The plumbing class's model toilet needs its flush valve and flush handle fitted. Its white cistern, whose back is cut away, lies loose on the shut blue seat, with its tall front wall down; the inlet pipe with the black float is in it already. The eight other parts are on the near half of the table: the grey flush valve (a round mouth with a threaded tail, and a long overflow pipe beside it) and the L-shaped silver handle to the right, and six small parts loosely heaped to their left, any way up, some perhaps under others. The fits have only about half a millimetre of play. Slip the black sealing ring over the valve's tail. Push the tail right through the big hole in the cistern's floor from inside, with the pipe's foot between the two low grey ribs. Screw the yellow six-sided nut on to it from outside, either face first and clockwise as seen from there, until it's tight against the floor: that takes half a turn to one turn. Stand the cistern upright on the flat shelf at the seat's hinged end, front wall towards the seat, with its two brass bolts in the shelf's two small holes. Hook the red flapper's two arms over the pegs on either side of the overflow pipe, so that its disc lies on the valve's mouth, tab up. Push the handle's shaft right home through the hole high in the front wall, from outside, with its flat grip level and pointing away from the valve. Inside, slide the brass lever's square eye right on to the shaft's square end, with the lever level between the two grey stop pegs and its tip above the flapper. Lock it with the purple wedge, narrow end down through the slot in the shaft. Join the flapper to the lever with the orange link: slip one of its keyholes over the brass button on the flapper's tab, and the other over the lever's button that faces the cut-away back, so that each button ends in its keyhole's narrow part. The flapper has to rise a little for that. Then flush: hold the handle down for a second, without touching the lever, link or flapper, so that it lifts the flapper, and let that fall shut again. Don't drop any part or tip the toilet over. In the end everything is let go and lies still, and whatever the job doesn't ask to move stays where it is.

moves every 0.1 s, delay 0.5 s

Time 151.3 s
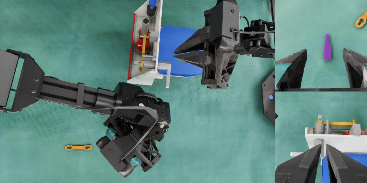C579 R523640301421561507509501600002 L493687249457582462433500575049

L501498500
L501498500
L501498500
L501498500
L501498500
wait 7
L500505501502500497481
L500510501504500495481
L498516500505500495489
L497520498504500496500
L495521497503501498500
L495520497
L495518497
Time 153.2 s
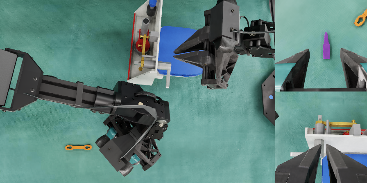C579 R523640301421561507509501600002 L493687250459583462433500574037

L494516497
L493516497501501503500
L493518497501501503500
L493520497501501503500
L492521497500501504500
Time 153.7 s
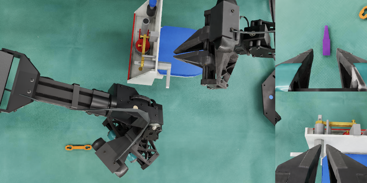C579 R523640301421561507509501600002 L494693250465587465432502573032

L493518498500501504500
L493514498500500504500
L495512500500500503500
L495511499
L494511499500500503500
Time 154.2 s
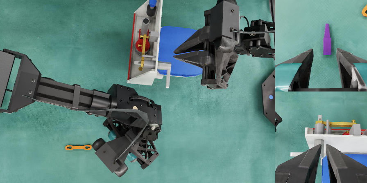C579 R523640301421561507509501600002 L494696250466587465432502573032

L494511499500500503500
L494511500500500503500
L494511500500500503500
L496508500
L497506500
L498503499
L499501500
hold
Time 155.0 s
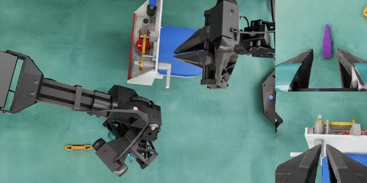C579 R523640301421561507509501600002 L494698250465587465432502573032

hold
L499501499500500501469
L499501499500500501469
L500501499500500500483
L501501499500500500490
L500501499500500500490
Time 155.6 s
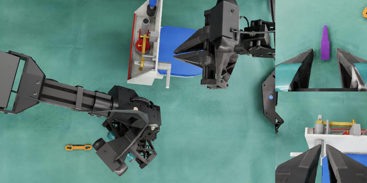C579 R523640301421561507509501600002 L493699250464586465432501573032

L500501499500500500490
L500487499
L501472499
L503461503503499498490
L509452507506498495490
L513450515512495491490
L515452522516494489490
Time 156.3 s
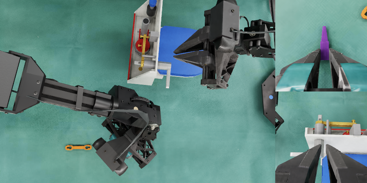C579 R523640301421561507509501600002 L493699250463586465432500573011

L516452526518493488490
L515454526519493487490
L514455527519493487490
L513456526519494487490
L512456526519494487490
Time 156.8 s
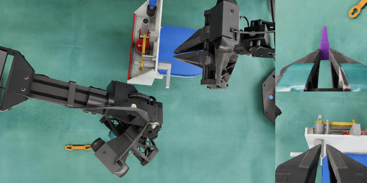C579 R523640301421561507509501600002 L493688255465590472429494570011

L512457527520493487490
L511457526520493487490
L511457526519493486490
L510458525519493486490
L509458526520493486490
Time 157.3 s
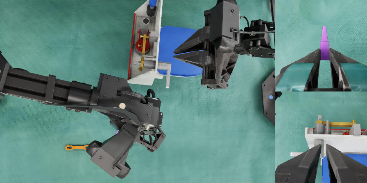C579 R523640301421561507509501600002 L498672268482598500420485558011

L509459525520493487490
L508459524520493487490
L508460523520492486490
L507460522520492486490
L507461521520492486490
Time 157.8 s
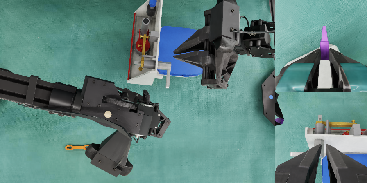C579 R523640301421561507509501600002 L501661279494597524413483546011

L506462520519492486490
L506464519520492486490
L506465518520492487490
L506468516520493487490
L506473514520493487490
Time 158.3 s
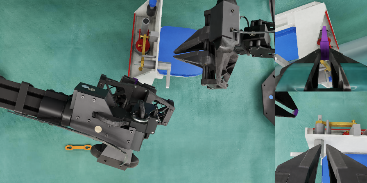C579 R523640301421561507509501600002 L503650289503585552406484530011

L505484512518494489490
L504491509516495490490
L503499506510497494490
L502502502506499497490
L502503500503499498490
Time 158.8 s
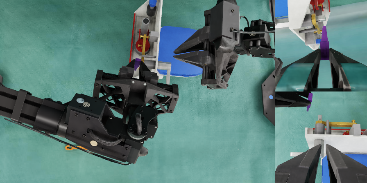C579 R523640301421561507509501600002 L505639297508567574401494516011

L502504500503500498490
L502504500502500497490
L502503500502500497490
L502500500502500497490
L502498500
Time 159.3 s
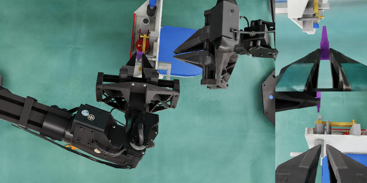C579 R523640301421561507509501600002 L506639300508554584400500510011

L502496500
L502495500
L502495500
L501496499
L501497499
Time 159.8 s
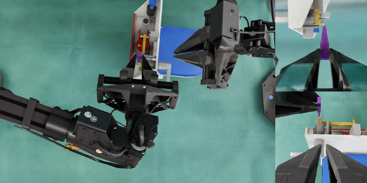C579 R523640301421561507509501600002 L506642300508554584400500509011

L501498500
hold
hold
hold
L500502501
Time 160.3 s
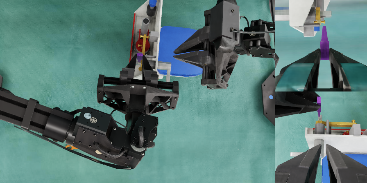C579 R523640301421561507509501600002 L506641300509552585400502510011

L501505501
L501508502
L500510502
L499508502
L499505501
L499504501
L499503501
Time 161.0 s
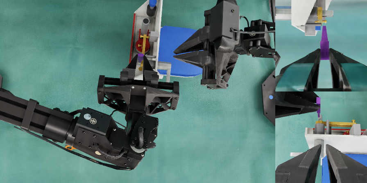C579 R523640301421561507509501600002 L507641300510552585401503510011

L499503501
L499502501
L499502501
L499502501
L499502501
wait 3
L499499503
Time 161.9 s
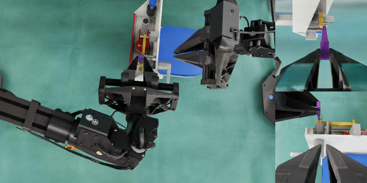C579 R523640301421561507509501600002 L507643300510552585401503510011

L499498504
L499499503
L500499500
hold
L500498499
hold
L501498499
hold
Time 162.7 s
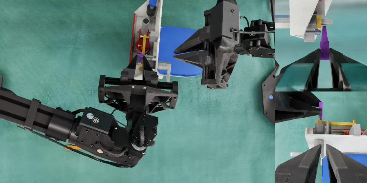C579 R523640301421561507509501600002 L507644301509552585400502510011

L500498499
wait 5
L500500499
L500501499
L501502498
L500503498
L500505498
L500507498
L500508499
L500509499
L499511499
L500500500500500500490
